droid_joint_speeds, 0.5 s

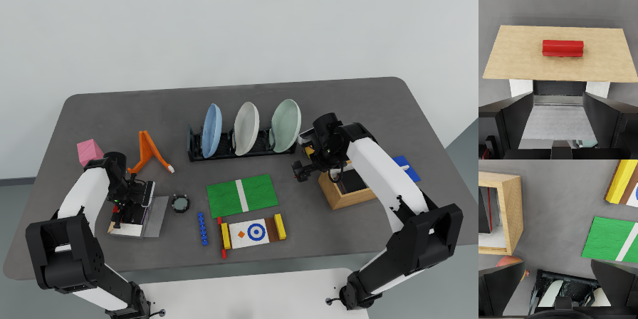R joints 13 93 81 -65 -3 -4, 329 -214 160, 22 11 -97, -31 95 3, 85. L joints 6 94 64 -60 0 105, 280 338 66, -1 0 -100, 99 -13 -1, 57. Camera -85 25 878, 55 -3 -83, -6 -100 -1

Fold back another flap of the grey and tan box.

[-0.63, 0.22, 0.12, -0.20, 0.05, -0.49, 0.03, 0.26, 0.09, 0.23, -0.14, 0.00, 0.27, 0.37]
